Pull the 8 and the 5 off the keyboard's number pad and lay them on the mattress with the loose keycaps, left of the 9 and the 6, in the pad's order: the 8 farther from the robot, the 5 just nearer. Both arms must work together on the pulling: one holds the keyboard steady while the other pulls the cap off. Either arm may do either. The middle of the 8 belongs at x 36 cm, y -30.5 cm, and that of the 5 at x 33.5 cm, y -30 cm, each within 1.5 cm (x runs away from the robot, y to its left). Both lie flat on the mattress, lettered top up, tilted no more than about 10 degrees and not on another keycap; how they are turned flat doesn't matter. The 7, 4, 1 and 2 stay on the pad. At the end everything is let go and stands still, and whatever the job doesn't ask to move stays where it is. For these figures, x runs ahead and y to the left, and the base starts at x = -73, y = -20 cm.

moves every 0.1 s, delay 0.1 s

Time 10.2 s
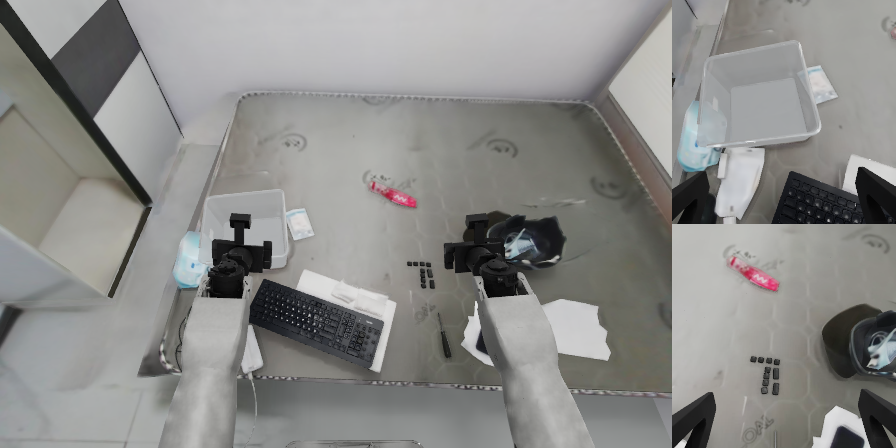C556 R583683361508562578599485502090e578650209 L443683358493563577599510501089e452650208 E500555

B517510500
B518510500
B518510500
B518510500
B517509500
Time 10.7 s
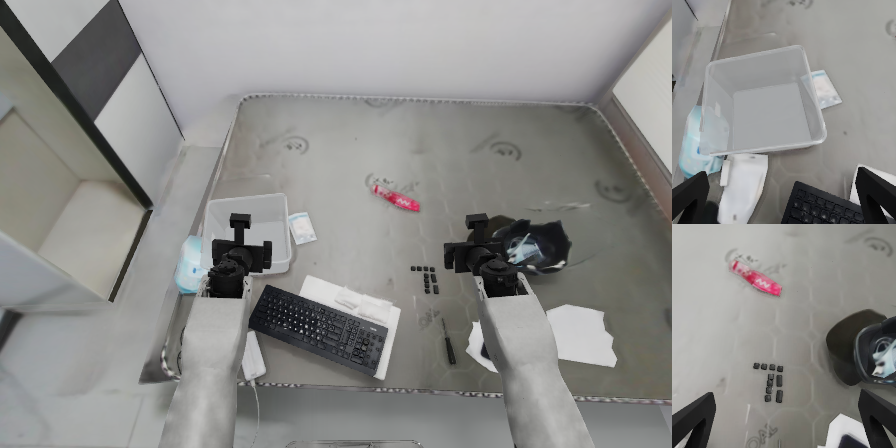C556 R583683361508562578599485502090e578650209 L443683358493563577599510501089e452650208 E500555

B517509500
B517509500
B517509500
B517510500
B517510500
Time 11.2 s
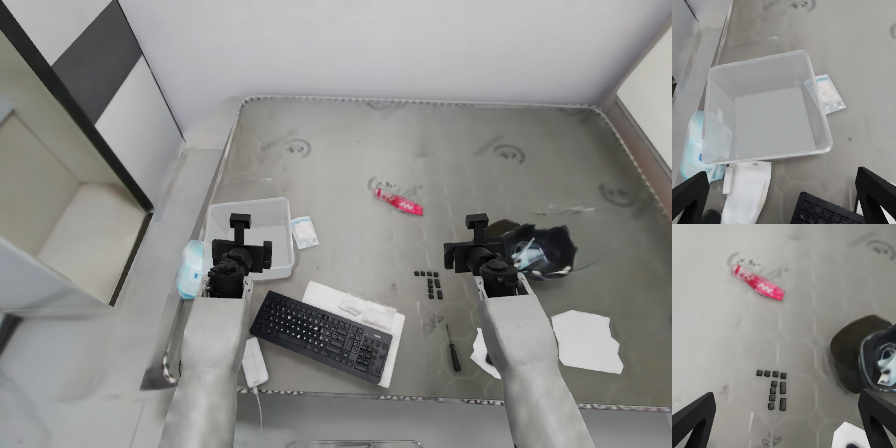C556 R583683361508562578599485502090e578650209 L443683358493563577599510501089e452650208 E500555

B518510500
B518510500
B518509500
B518509500
B517509500
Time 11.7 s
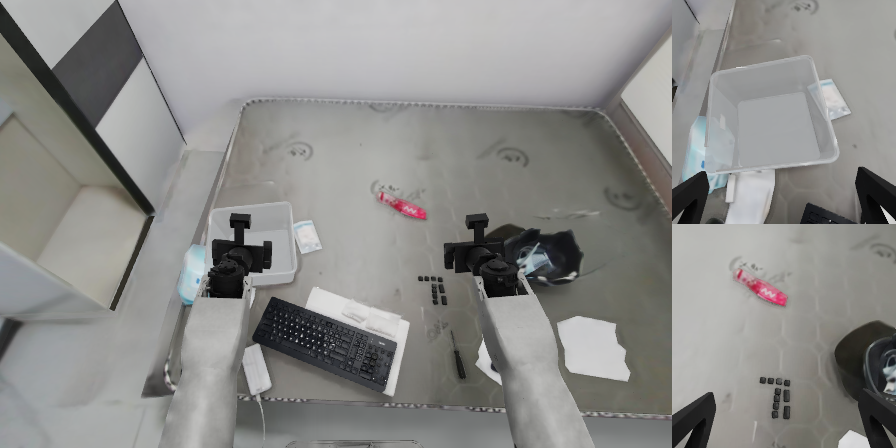C556 R583683361508562578599485502090e578650209 L443683358493563577599510501089e452650208 E500555

B517510500
B517510500
B517510500
B517510500
B517509500
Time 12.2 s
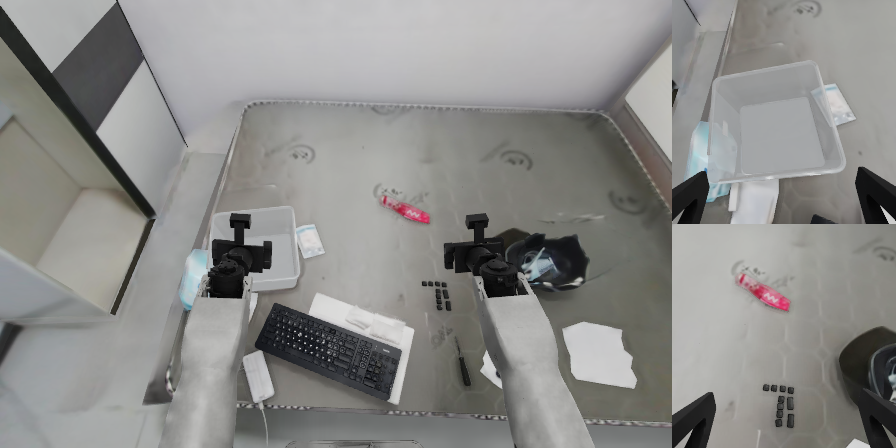C556 R583683361508562578599485502090e578650209 L443683358493563577599510501089e452650208 E500555

B518509500
B518509500
B518509500
B513507500
B508505500
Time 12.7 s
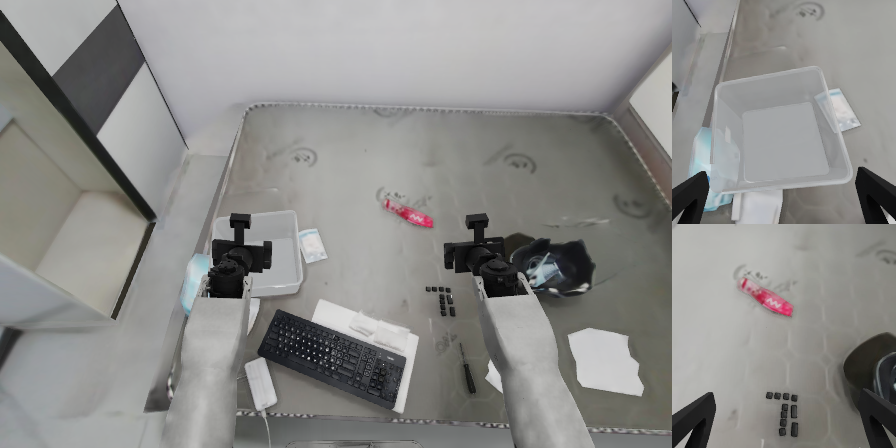C556 R583683361508562578599485502090e578650208 L443682358493563577599510501089e453650207 E500555

B504503500
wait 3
R500508499e500507499 L500507500e500507500
R500515499e500514499 L500514499e500514500
R500521500e500520500 L499520500e500520500
R500523500e500522500 L500522500e500522500
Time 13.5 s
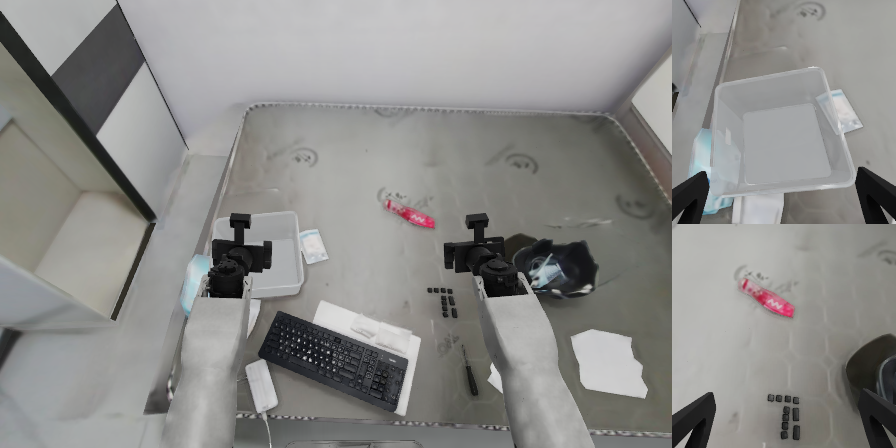C556 R583683361508562578599485502090e578650209 L443682358493563577599510501089e452650208 E500555

R500523500e500523500 L500522500e500523500
R500523499e500523500 L500523500e500523500
R500523499e500523499 L500523500e500523500
R500523500e500523500 L500523500e500523500
R500523500e500523500 L500523500e500523500
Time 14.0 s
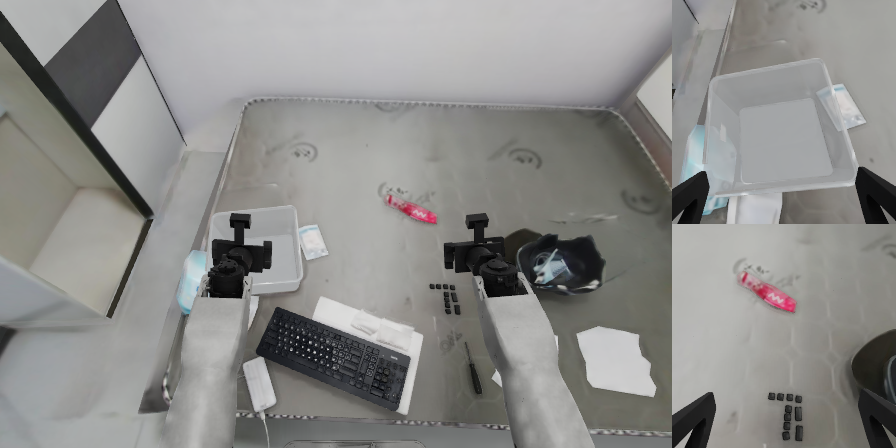C556 R583683361508562578599485502090e578650209 L443682358493563577599510501089e452650208 E500555

R500523500e500523500 L500523500e500523500
R500524500e500523500 L500523499e500523499
R500524500e500523500 L500523499e500523500
R500523499e500523499 L500523500e500523500
R500523499e500523499 L500523500e500523500
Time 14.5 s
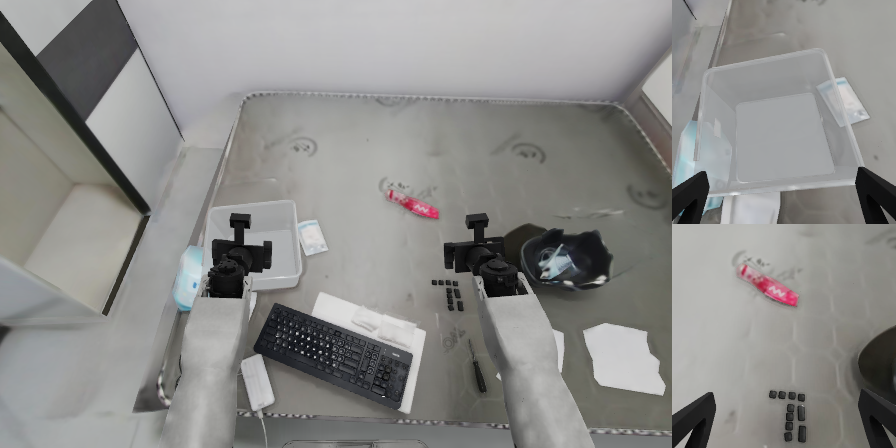C556 R583683361508562578599485502090e578650209 L443682358493563577599510501089e452650208 E500555

R500523500e500523500 L500522500e500523500
R500523500e500523500 L500522500e500523500
R500523500e500523500 L500522500e500523500
R499524500e500523500 L500523500e500523500
R499523500e500523500 L500523500e500523500
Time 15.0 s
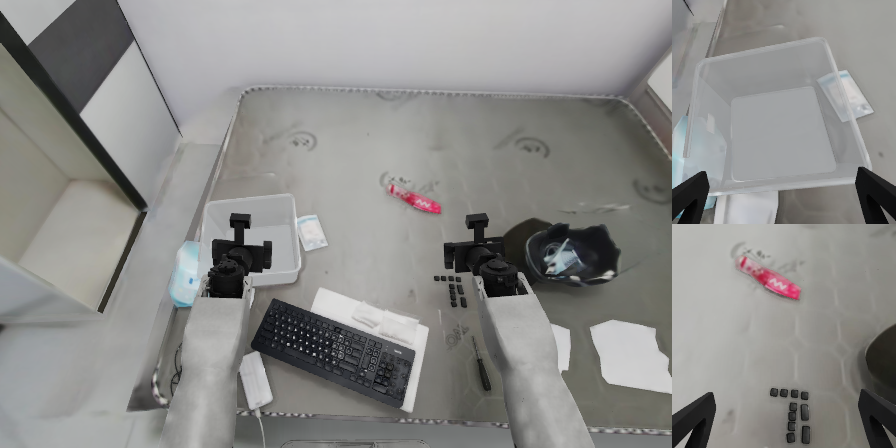C556 R583683361508562578599485502090e578650209 L443682358493563577599510501089e452650208 E500555

R500523499e500523499 L500523500e500523500
R500523499e500523500 L500523500e500523500
R500523500e500523500 L500523500e500523500
R500523500e500523500 L500523500e500523500
R500523500e500522500 L500523500e500522500
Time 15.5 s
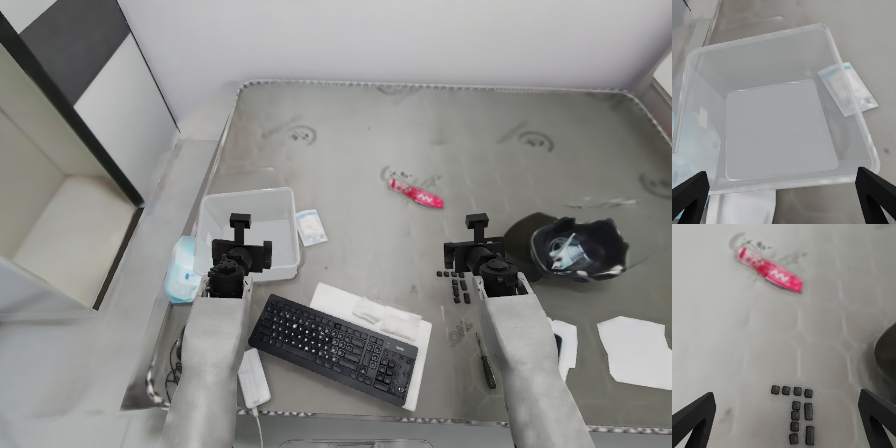C556 R583683361508562578599485502090e578650209 L443682358493563577599510501089e452650208 E500555

R500523500e500522500 L500523500e500522500
R500522500e500523500 L500523500e500523500
R501523500e500523500 L500523499e500523500
R501523500e500523500 L500523500e500523500
R500523500e500523500 L500523500e500523500
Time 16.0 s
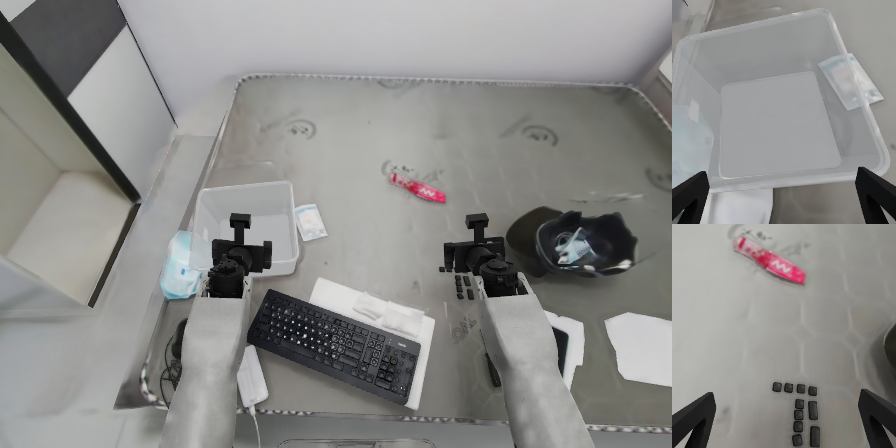C556 R583683361508562578599485502090e578650209 L443682358493563577599510501089e452650208 E500555

R499523500e500523500 L500523500e500523500
R500523500e500523500 L500523500e500523500
R500523500e500523500 L500523500e500523500
R500523499e500523499 L500522500e500523500
R500523499e500523499 L500523500e500523500
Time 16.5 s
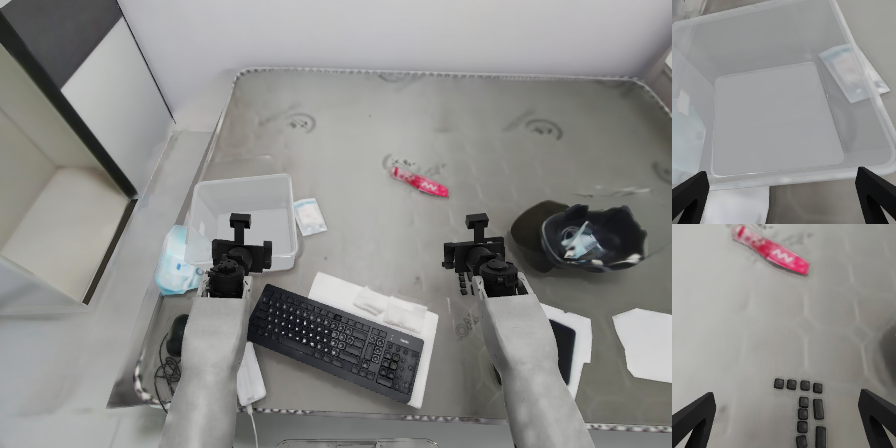C556 R583683361508562578599485502090e578650209 L443682358493563577599510501089e452650208 E500555

R500524500e500523500 L500523500e500523500
R500523500e500523500 L500523500e500523500
R500523500e500523500 L500523500e500523500
R500523500e500523500 L500523500e500523500
R500517500e500517500 L500517500e500517500
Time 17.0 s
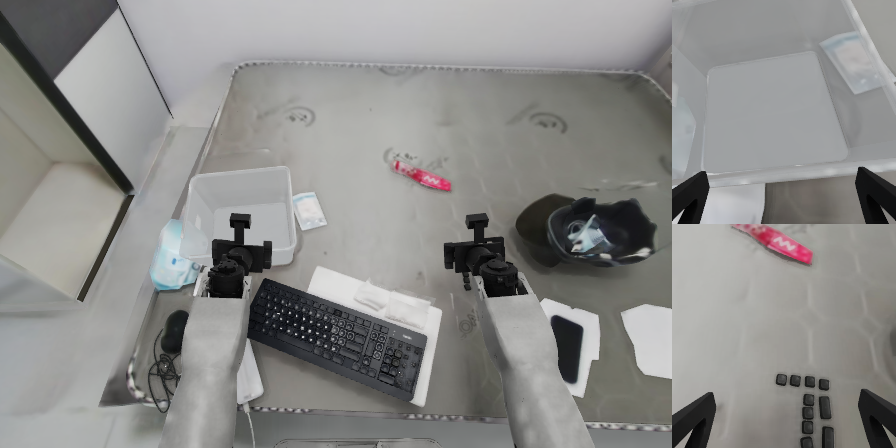C556 R583683361508562578599485502090e578649209 L443682358493563577599510501089e452649208 E500555

R500511500e500511500 L500511500e500511500
R500506500e500506500 L500506500e500506500
R500505500e500506500 L500505500e500506500
R500505500e500507500 L500505500e500507500
R500506500e500507500 L500505500e500508500
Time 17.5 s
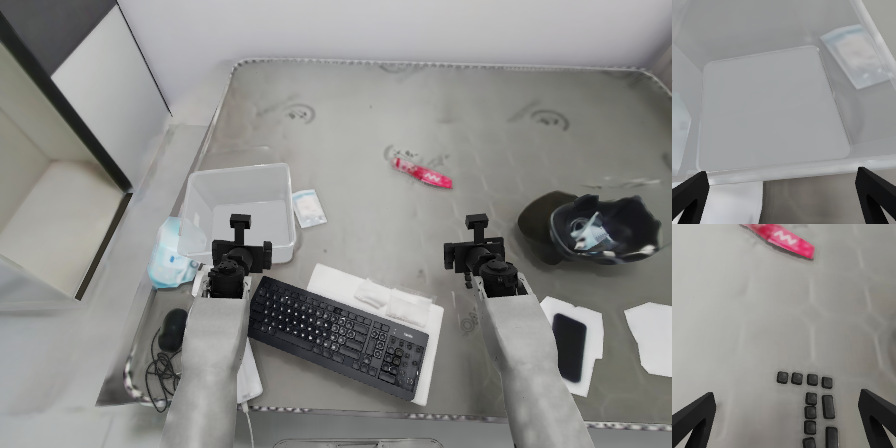C556 R583683361508562578599485502090e578650209 L443683358493563577599510501089e452650208 E500555

R501507500e501507500 L500506500e500507500
R500505500e500505500 L500504500e500505500
R500504499e500505500 L500504500e500505500
R500505499e500506500 L500505500e500506500
R501505500e500507500 L500505500e499507500
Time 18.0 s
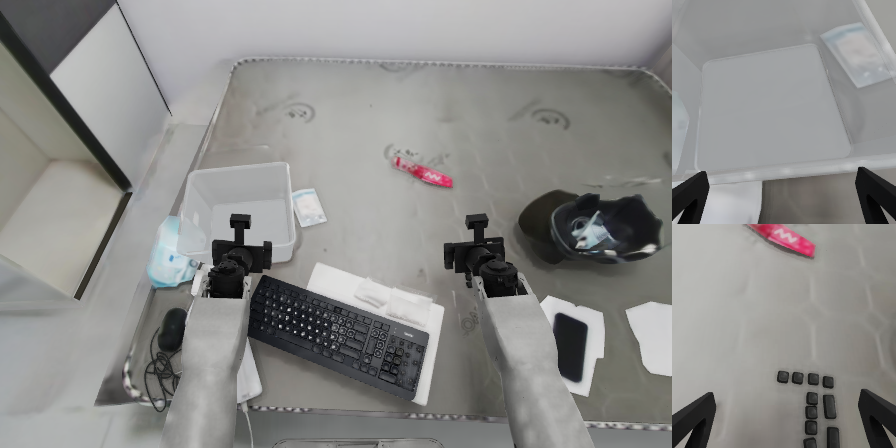C556 R583683361508562578599485502090e578650209 L443683358493563577599510501089e452650208 E500555

R500506500e500507500 L500505500e500507500
R500505500e500506500 L500505500e500506500
R500505500e500506500 L500505500e500506500
R500505500e500507500 L500505500e500507500
R500505500e500507500 L500505500e500507500
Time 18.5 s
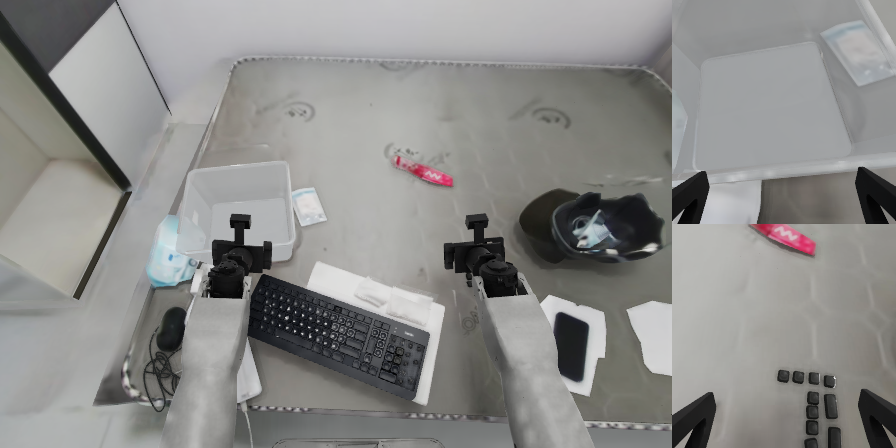C556 R583683361508562578599485502090e578650209 L443683358493563577599510501089e452650208 E500555

R500505500e500506500 L500505500e500506500
R500505500e500506500 L500504500e500506500
R500505499e501507500 L500504500e500507500
R499505500e500506500 L500505500e500506500
R500503500e500504500 L500503500e500504500
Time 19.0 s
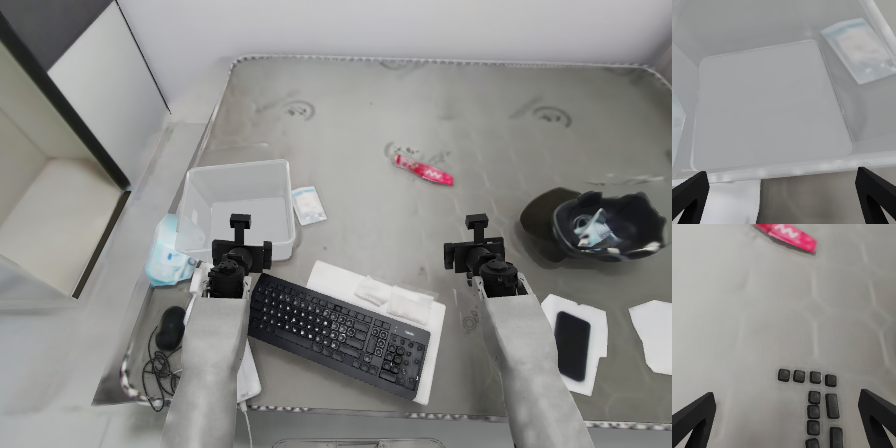C556 R583683361508562578599485502090e578650209 L443683358493563577599510501089e452650207 E500555

Re500503500 Le500503500
Re500503500 Le500503500
Re500503500 Le499503500
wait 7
R491496489496495497460 L510496492500507500460
R482490478492490494460 L521491483501514500460
R487490481494491495460 L515492484501511500460
R492493480494492494468 L512498480500510501460
